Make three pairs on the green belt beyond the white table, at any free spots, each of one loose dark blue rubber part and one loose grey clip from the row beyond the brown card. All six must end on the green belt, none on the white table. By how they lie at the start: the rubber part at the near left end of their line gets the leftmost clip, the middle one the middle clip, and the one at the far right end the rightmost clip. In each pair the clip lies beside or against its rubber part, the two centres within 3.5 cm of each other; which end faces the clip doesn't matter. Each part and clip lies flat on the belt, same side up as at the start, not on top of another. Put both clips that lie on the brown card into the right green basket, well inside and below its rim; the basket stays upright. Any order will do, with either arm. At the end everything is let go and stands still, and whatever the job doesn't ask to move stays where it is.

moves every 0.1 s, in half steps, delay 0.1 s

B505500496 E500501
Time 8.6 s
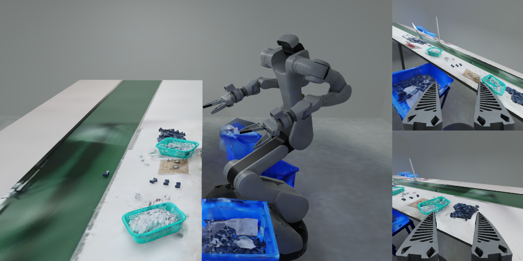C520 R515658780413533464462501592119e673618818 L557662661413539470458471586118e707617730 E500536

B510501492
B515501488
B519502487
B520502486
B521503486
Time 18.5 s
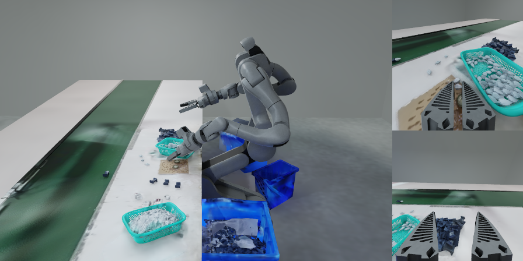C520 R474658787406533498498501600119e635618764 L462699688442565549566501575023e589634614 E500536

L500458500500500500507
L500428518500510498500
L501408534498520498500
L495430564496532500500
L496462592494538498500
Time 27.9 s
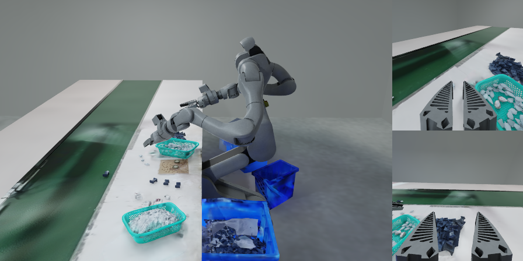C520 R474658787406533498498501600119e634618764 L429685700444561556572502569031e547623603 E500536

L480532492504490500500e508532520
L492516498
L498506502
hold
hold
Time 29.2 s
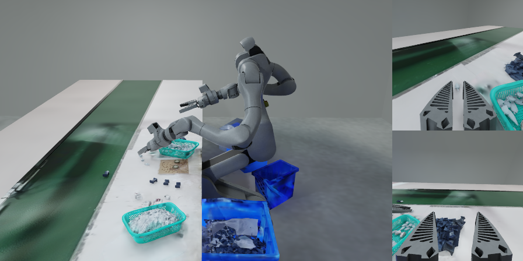C520 R474658787406533498498501600119e634618764 L421696703438560551564501577031e545634612 E500536

L490514502
L494510502
L496506498500500502495
L498502498500500502495
L500502500500500500494
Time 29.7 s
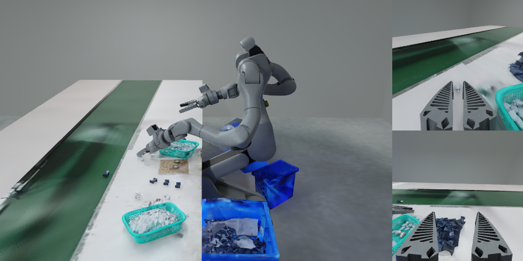C520 R473658787406533498498501600119e634618764 L419699704437560550563501578028e544636614 E500536

L502502500500500500494
L500502498500500500494
L500500498500500500494
L500500498500500500494
L500500500500500500494
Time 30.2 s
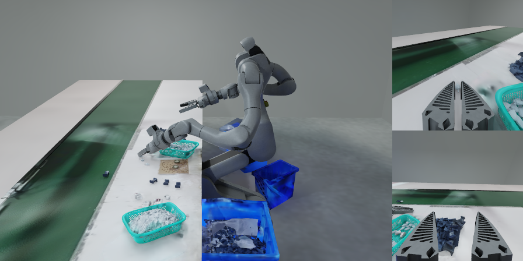C520 R473658787406533498498501600119e634618764 L419699704437559550563501578016e544636614 E500536

L500500500500500500495
L500500500500500500495
L500500500500500500495
L500500500500500500495
L498478500500500500495
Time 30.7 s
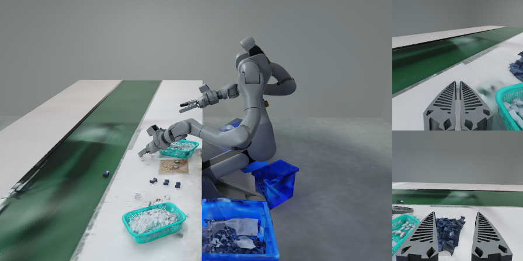C520 R474658787406533498498501600119e634618764 L419699704437559550563501578011e544636614 E500536

L498456498500500500507
L460448487500492500500
L423452474500484500500
L393464464500472500500
L381480461500466500500
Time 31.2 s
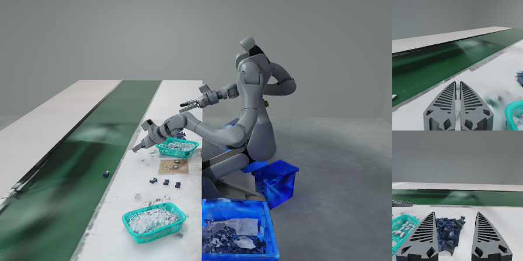C520 R473658787406533498498501600119e634618764 L409691699433560544556501583011e538636616 E500536

L381496469502466500500
L379504467502466502500
L404520480502474500500
L424528492502482500500
L452528497502490502500
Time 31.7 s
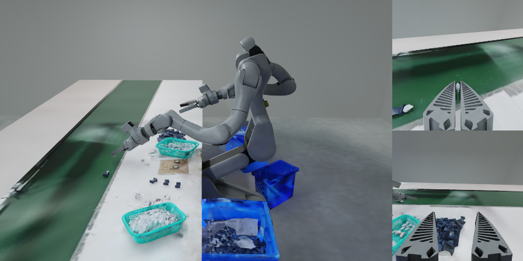C520 R473658787406533498498501600119e634618764 L383694690424560525532501595011e524640630 E500536

L472524503
L486520504
L492512504
L494504504500500500517
L496500504500500500517
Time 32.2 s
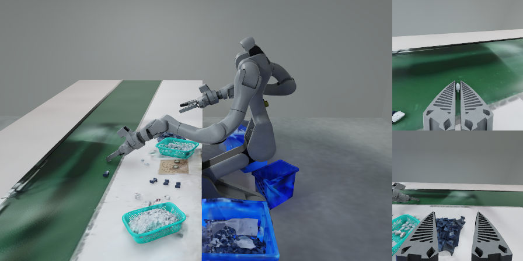C520 R473658787406533498498501600119e634618764 L377700689423560522529501596014e520640634 E500536

L498498502500500500511
hold
hold
hold
hold
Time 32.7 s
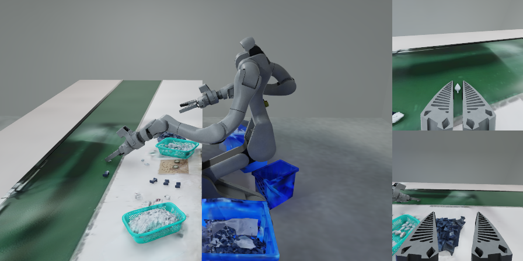C520 R473658787406533498498501600119e634618764 L377699689423560523529501596026e521640634 E500536

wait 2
L516482496
L534462491
L565456466500504498506
L589462446498506496506
L602484424496508494509
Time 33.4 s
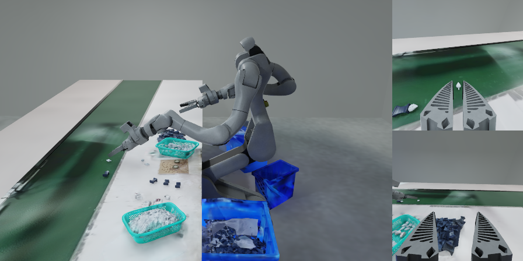C520 R474658787406533498498501600119e634618764 L385690685423560524530501595029e527640628 E500536

L610502415496512492507
L612514405496514492509
L612516405494514492507
L610516407494514490509
L612516411494516490507
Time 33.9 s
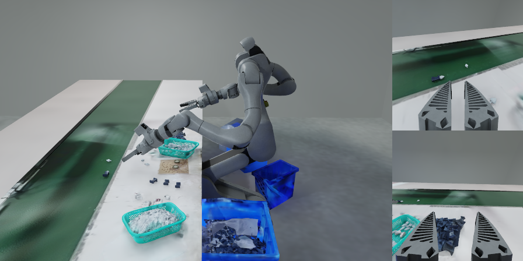C520 R474658787406533498498501600119e634618764 L410688662429564529539501592041e550632609 E500536

L610516411496516490508
L610520417496514488506
L608522419496514488500
L608524417496512490500
L600526426498510492500
